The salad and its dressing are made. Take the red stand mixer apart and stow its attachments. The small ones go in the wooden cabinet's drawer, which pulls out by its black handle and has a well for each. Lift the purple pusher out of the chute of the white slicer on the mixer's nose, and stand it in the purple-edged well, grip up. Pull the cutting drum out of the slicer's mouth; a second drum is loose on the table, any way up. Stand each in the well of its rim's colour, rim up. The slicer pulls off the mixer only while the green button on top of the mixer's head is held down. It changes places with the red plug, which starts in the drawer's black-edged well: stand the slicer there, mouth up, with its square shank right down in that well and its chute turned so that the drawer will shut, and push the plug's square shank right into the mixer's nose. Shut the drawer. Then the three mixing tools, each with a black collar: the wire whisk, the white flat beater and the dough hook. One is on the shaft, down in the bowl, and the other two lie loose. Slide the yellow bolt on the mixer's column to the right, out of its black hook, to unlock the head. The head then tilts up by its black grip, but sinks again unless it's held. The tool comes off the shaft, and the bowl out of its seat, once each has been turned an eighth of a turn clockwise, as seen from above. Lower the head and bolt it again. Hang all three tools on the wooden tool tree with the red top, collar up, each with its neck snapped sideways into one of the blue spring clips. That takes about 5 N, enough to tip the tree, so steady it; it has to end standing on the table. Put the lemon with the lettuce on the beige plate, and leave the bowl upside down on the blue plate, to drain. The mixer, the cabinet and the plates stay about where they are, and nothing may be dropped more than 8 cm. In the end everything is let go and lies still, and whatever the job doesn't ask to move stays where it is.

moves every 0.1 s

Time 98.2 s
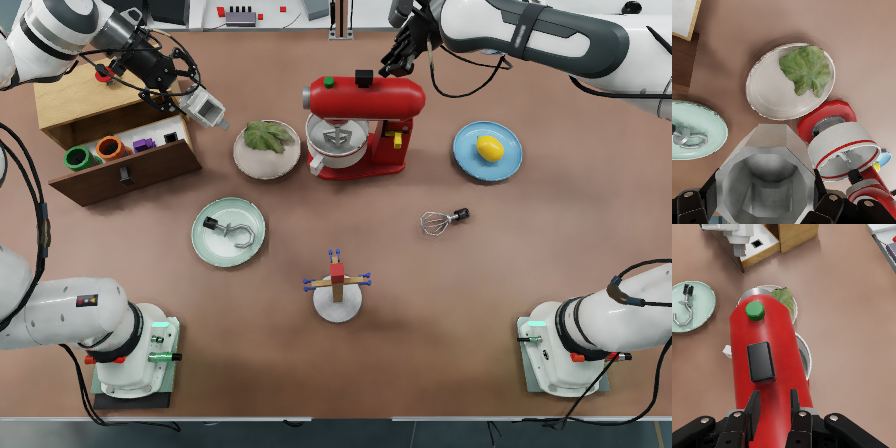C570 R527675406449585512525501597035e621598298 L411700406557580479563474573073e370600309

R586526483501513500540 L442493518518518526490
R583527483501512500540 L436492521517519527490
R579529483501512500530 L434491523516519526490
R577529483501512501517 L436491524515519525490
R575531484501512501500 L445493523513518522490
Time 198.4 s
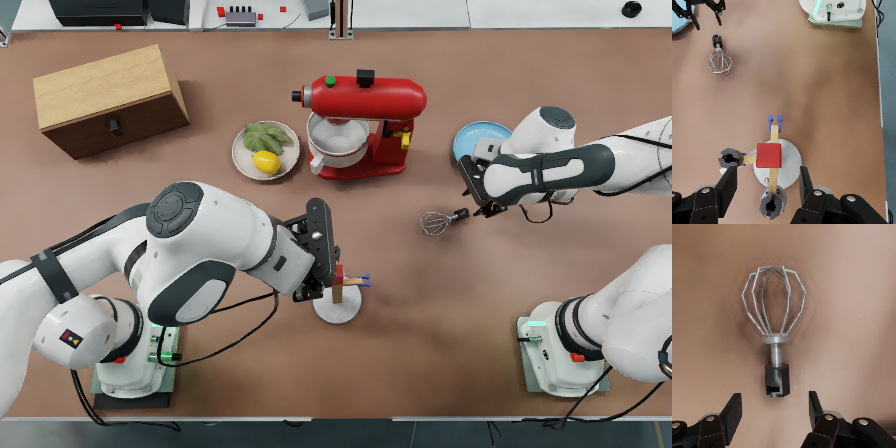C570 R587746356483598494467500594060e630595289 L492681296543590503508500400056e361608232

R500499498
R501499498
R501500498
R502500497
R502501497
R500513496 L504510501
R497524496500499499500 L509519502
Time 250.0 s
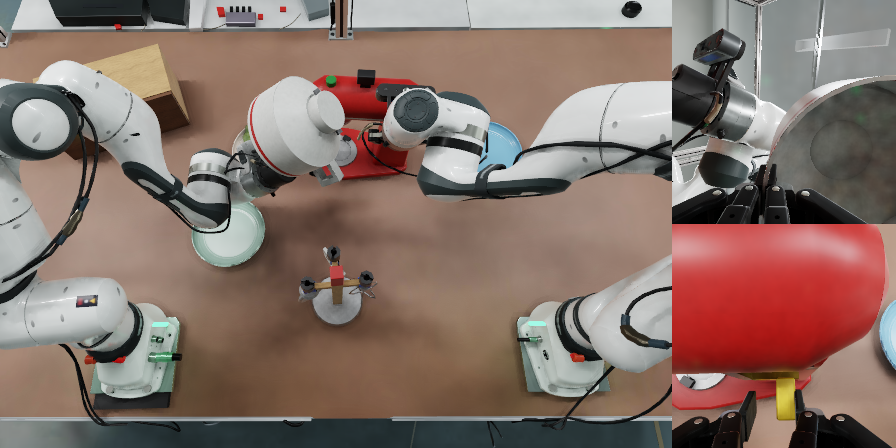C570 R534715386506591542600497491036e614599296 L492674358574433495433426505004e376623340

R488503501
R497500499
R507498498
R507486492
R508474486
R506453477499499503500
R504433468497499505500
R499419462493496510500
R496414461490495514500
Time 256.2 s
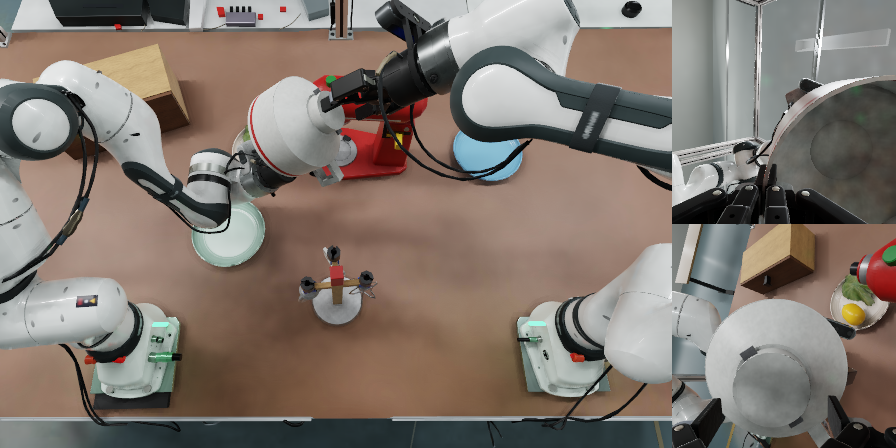C570 R497645356426567507565569531088e635593275 L492674358574433495433426505004e376623340

R482507507
R481507508
R480507508
R481506508
R483504508
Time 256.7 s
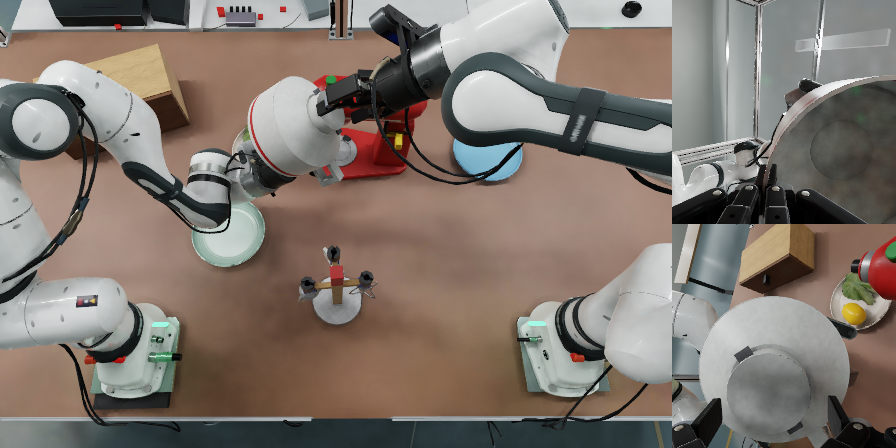C570 R495647356426567507566569530088e633593276 L492674358574433495433426505004e376623340

R485502509
R486501509
R486500509
R486500509
R487500508
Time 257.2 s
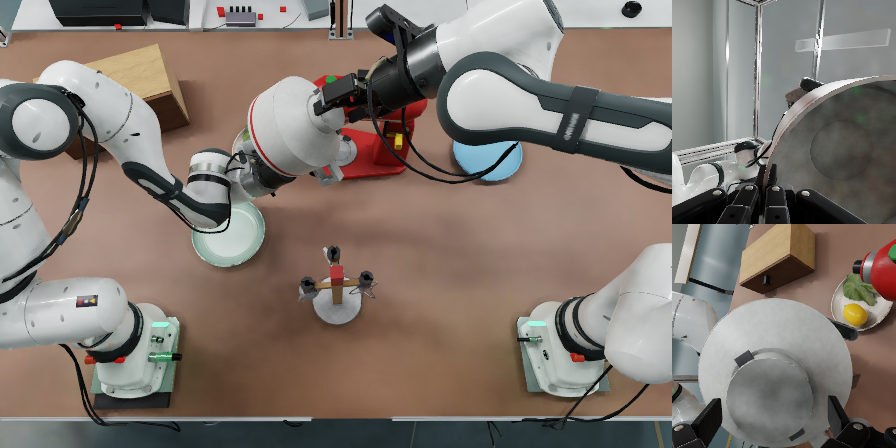C570 R493648357426567507566569531088e632593277 L492674358574433495433426505004e376623340

R490501506500499500460
R494500504500499500460
R498499501500499500460
R501498499500500500460
R502498499499500500460
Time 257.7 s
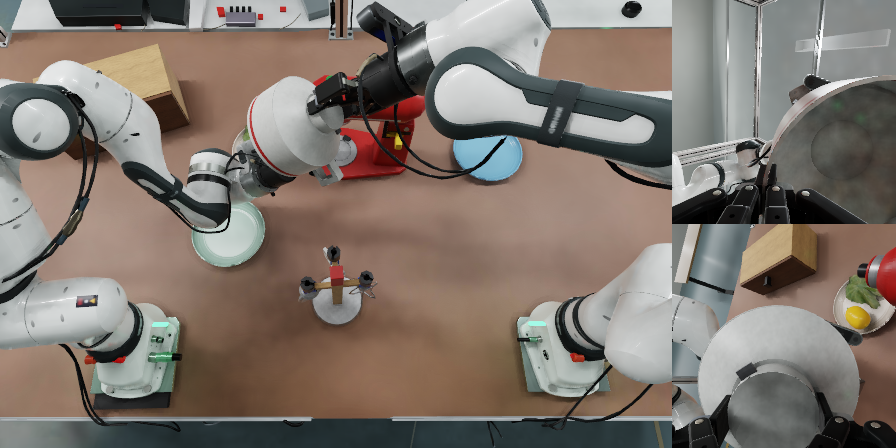C570 R490648358426567507565569531071e629594279 L492674358574433495433426505004e376623340

R502498499499500500460
R502498499
R502498498
R502498498
R502498498
R502498498
R502498499
R501499499
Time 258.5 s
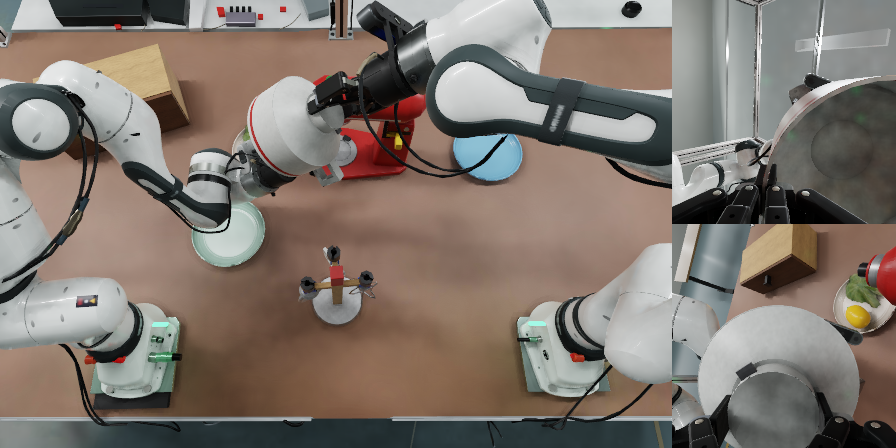C570 R491648358426567506565569531071e629594279 L492674358574433495433426505004e376623340

R501499499
hold
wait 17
L500501500500500500540
L500501500500500500540
L500501501500500500540
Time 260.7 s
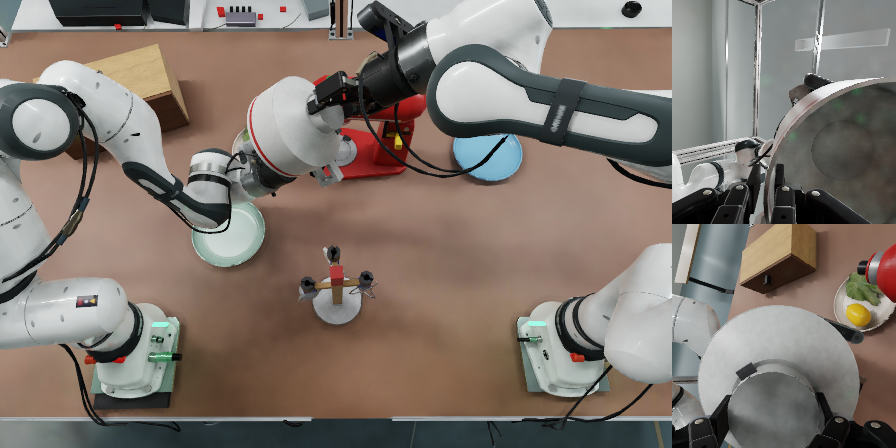C570 R490648358426567506565570530071e629594278 L493674358574433495433426505017e376623340

L499501501500500500534
R502502502 L499501501500500500521
R502503502 L499501501500500500510
R502502502
R502502502
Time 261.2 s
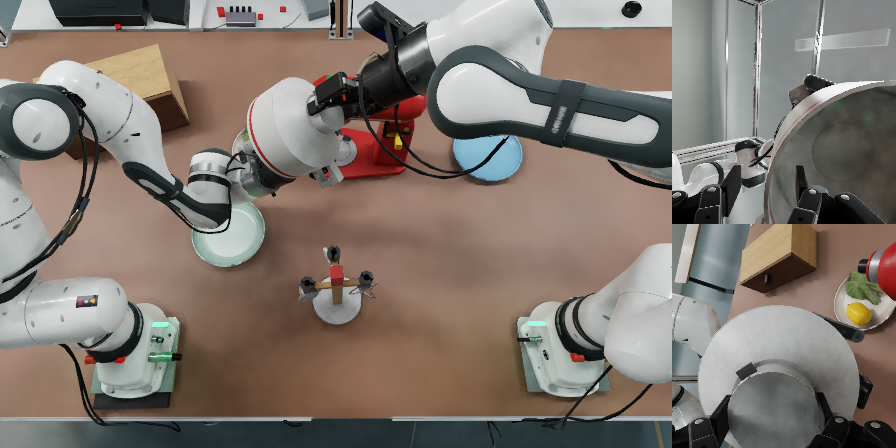C570 R491648357426567506566570529071e629594278 L493674358574433495433426505050e376623340

R501501502
R501500502
hold
hold
hold
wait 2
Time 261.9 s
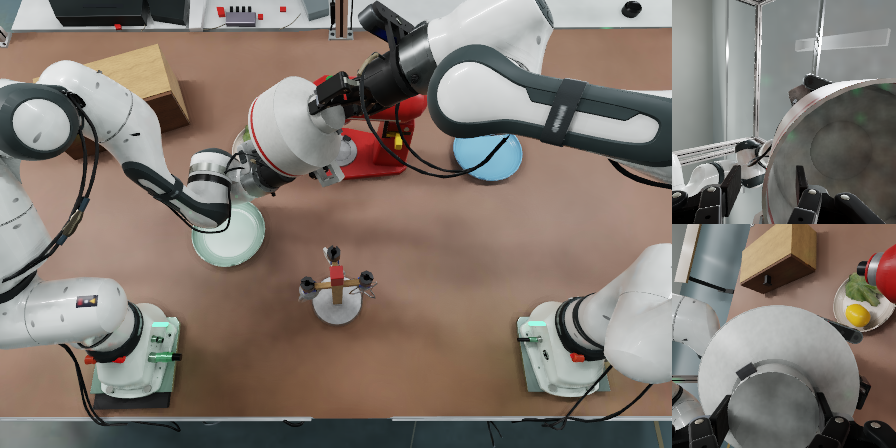C570 R491648358426567506565569530071e630594278 L492674358574433495433426505050e376623340

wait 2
R508493499 L488505501
R516485499 L477510501
R525480498500500499490 L466514502
R532478496499500497490 L458514502
R540487494495501489490 L459512500
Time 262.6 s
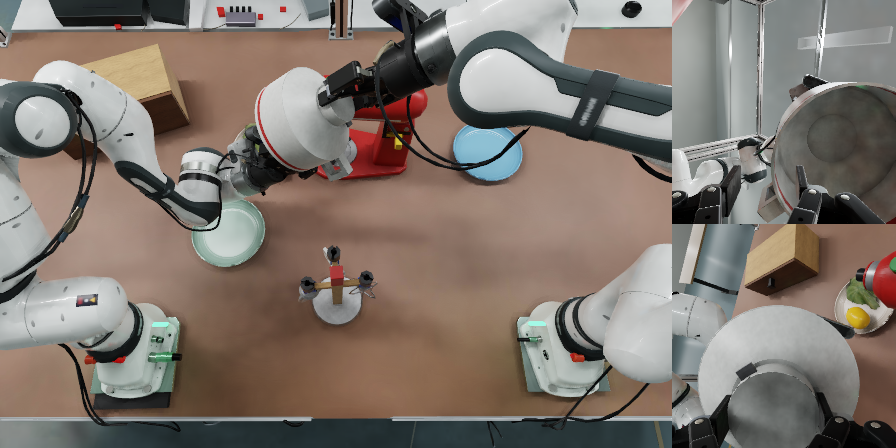C570 R497642358426567506565569531071e634593276 L485679360575434493434425504050e374624341

R545496492491502482490 L464509498
R555514493488505477490 L476504495
R560525496488506475490 L485499494
R564536501490507476490 L492496492
R566543503491507477490 L494495492
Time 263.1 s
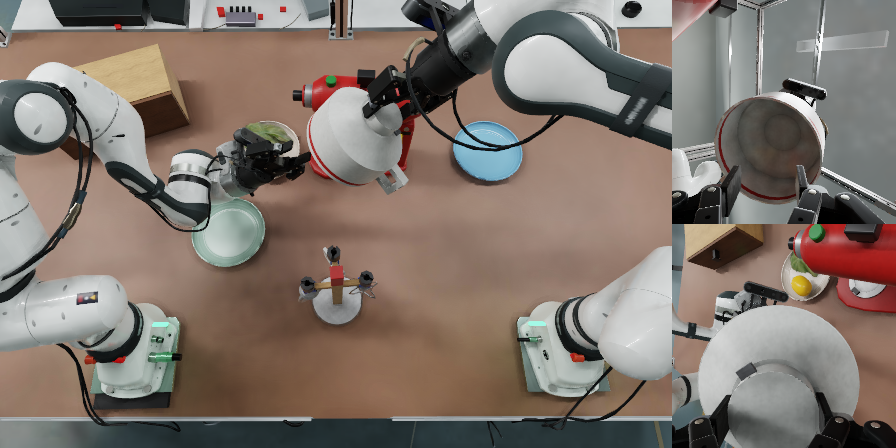C570 R518648355445584497581554522071e639594271 L479681361575434494434425505050e371626342

R568548506493508479490 L494496492
R570551507494508480490 L494496492
R571550510495509482490 L495497493
R572549511496509483490 L496498496
R572548515496509484490 L497498498
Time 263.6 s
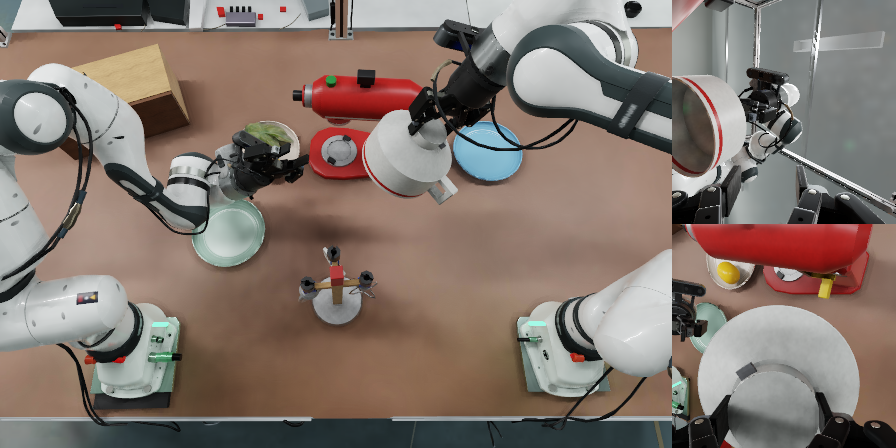C570 R542667358464593494592537513071e641594269 L478681359574433495433426506050e370626342

R571547517497509485490 L498498500
R570546521498508486490 L499498500
R569545524498508486490
R568543529499507487490 L501498499
R566542535500507487490 L502498499
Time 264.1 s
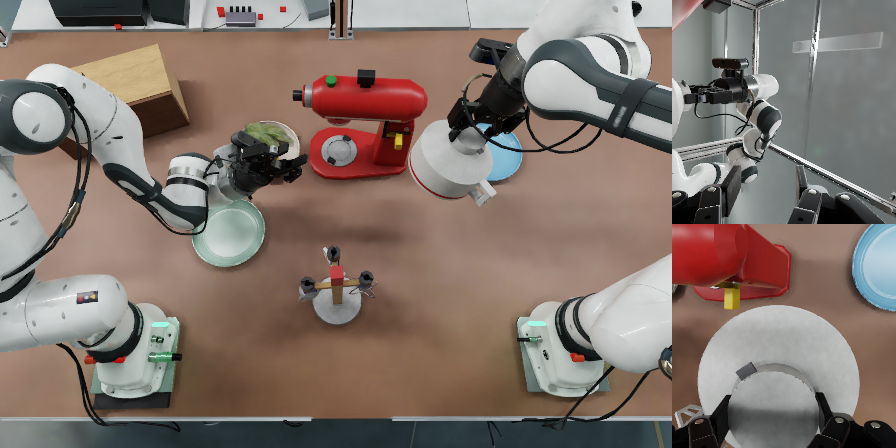C570 R568683366477597493597523502071e642594269 L477681359573432495433426505050e370626342

R563543542500507487490 L502499499
R561544548500507487490
R558545554500508488490
R556545558501508488490
R554544562501509488490
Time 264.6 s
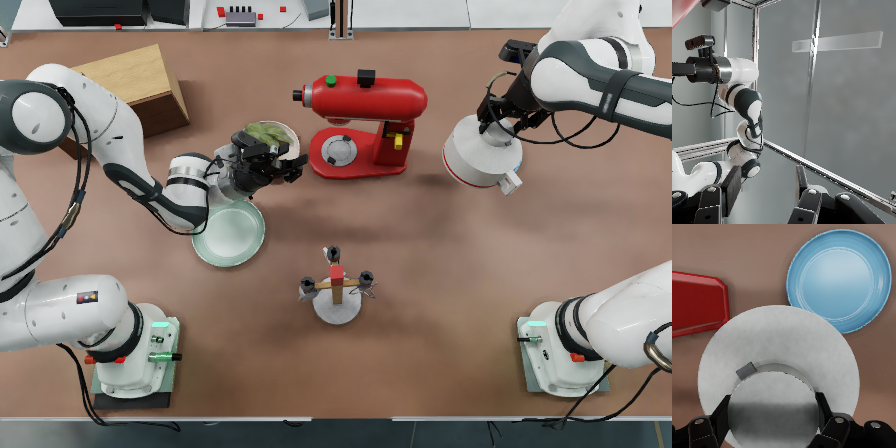C570 R590698380487599495599512492071e638594276 L477680359573432495432427505050e370625342

R553542565501510488490
R547539566501512488490
R542538566501513489490
R532539557501514490490
R524540548502516491490
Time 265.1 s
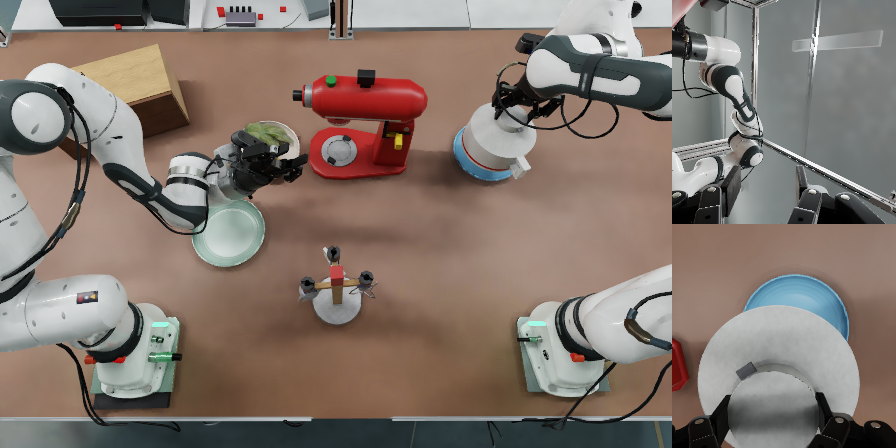C570 R606711398494600499597505477071e632595291 L477680359573432495432426505050e370625342

R515544534501513492490
R510547523501509493490
R507543516500506494490
R505539512500504495490
R504532508499503496490
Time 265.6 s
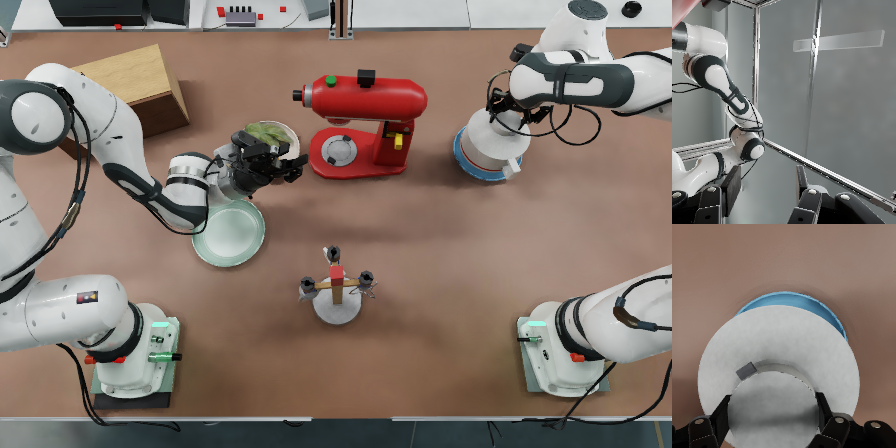C570 R608725404498600501595502470071e627598302 L477680359574433495433426505050e370625342

R503526506499503496490
R502522505499503497490
R501520505500503498490
R501516505500502498490
R500513504500502498490
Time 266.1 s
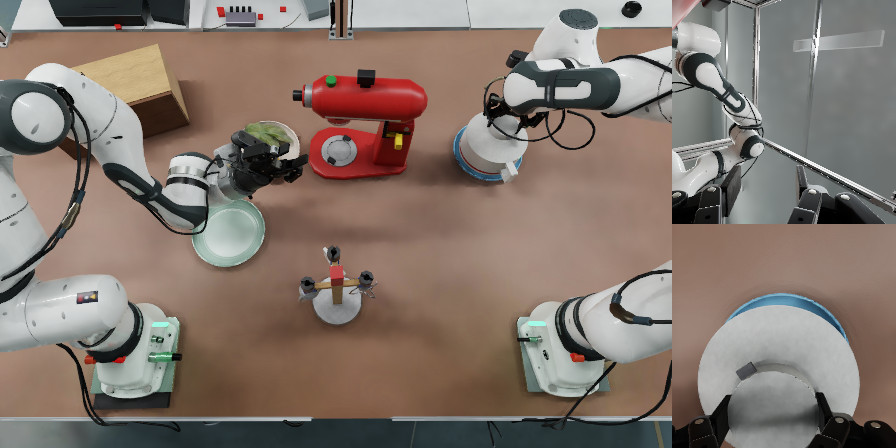C570 R609730405499600501595501470071e626600305 L477680359574433495433426505050e370625342

R500510503499502498490
R500508503
R500508503499502498490
R500508503499503498490
R500508503
R501506504
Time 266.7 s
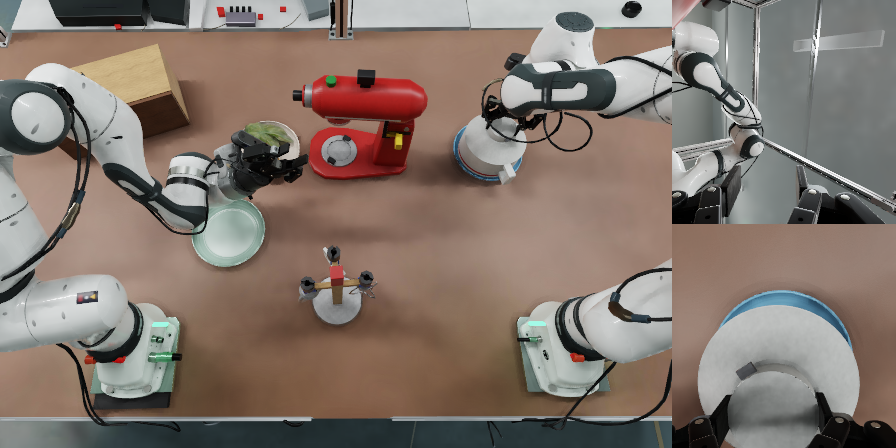C570 R609732404500600500595500468071e625600306 L477680359574433495433426505050e370625342

R502503505
R502500505
R502498504
R501497502
R501498500
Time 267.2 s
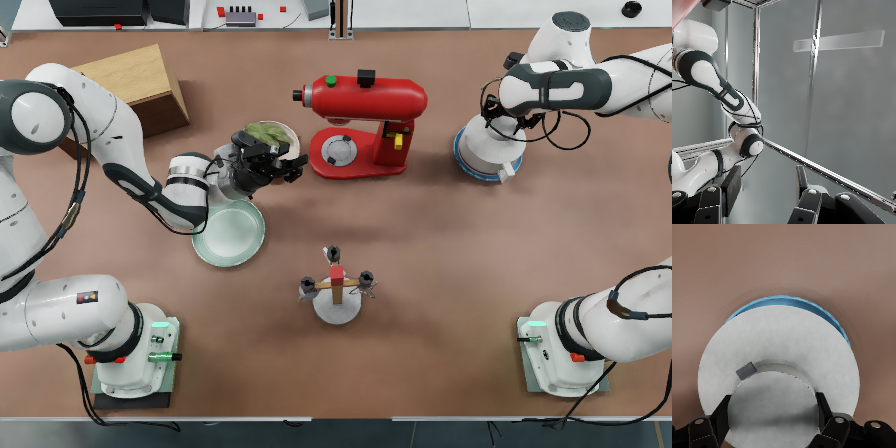C570 R609733406501600500594499467071e625601308 L477680359574433495433426505050e370625342

R500499498
R500500497
R500500497
R500501498
R500503498
R500505498
R500507498500499501490
R500508499
R500508500
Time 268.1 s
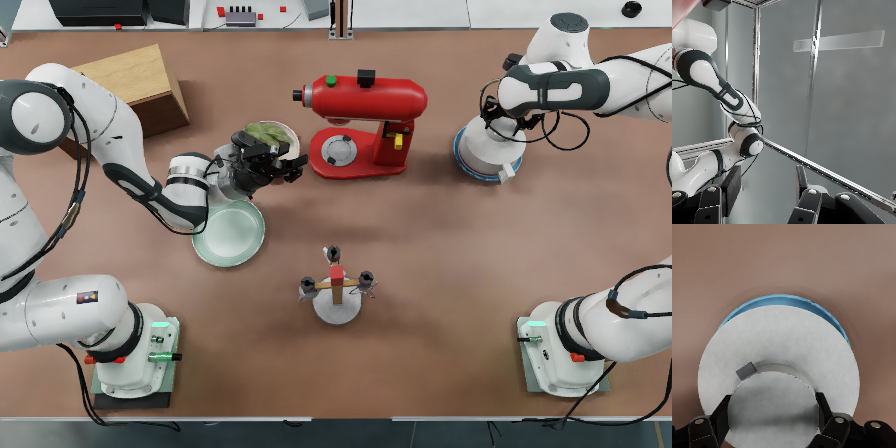C570 R609734405502600499594498467071e625601308 L477680359574433495433426505050e370625342

R500507500501499501517
R499505501501499501517
R499503501501499501517
R499503500501499501512
R499503500
